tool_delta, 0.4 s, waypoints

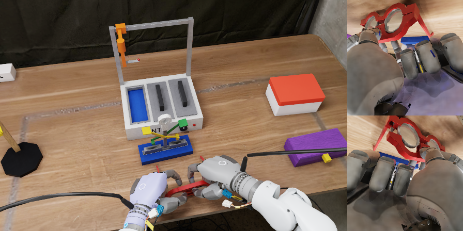R 53 825 382, -37 93 2, 18 9 -98, 10, tips -58 -151 226, -55 -168 227, -30 -142 132, -9 -145 128, 10 -152 121. L 23 826 374, 56 79 25, -34 -5 94, 24, tips -55 155 214, -53 188 216, -24 158 120, -4 160 116, 15 165 107. Camera 885, 0 79 61, 100 0 0

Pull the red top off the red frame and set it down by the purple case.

R500500500500500500490 L497501474500500501503t500501500i500499500m500500500r500500500
